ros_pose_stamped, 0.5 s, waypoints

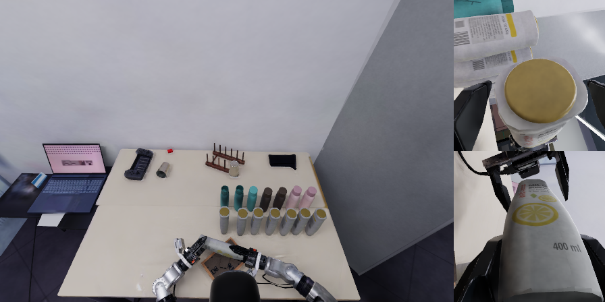R 248 -3 149, 38 92 -3, 4 1 100, 51. L 291 97 148, 65 -72 25, -25 12 96, 82. Camera -43 44 1009, 69 -4 -72, -4 -100 2
right_pose: {position: {x: 0.2478, y: -0.0026, z: 0.1488}, orientation: {x: 0.153, y: 0.699, z: 0.687, w: 0.125}}
right_gripper: {position: 0.0509}
left_pose: {position: {x: 0.2910, y: 0.0973, z: 0.1484}, orientation: {x: 0.580, y: 0.189, z: 0.324, w: 0.723}}
left_gripper: {position: 0.0817}

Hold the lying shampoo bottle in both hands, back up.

right_pose: {position: {x: 0.2436, y: -0.0006, z: 0.1527}, orientation: {x: 0.481, y: 0.524, z: 0.654, w: -0.257}}
right_gripper: {position: 0.0149}
left_pose: {position: {x: 0.2920, y: 0.0973, z: 0.1500}, orientation: {x: 0.580, y: 0.190, z: 0.325, w: 0.723}}
left_gripper: {position: 0.0825}
